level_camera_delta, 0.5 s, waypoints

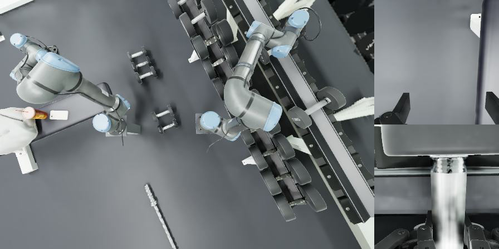R 577 933 576, 23 97 11, 45 0 -89, 33. L -904 1104 538, 0 100 0, 40 0 -92, 87. Camera 1708, 1 99 10, 100 -1 0

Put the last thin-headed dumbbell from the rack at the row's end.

R483450494501500499467 L500500500500500500501
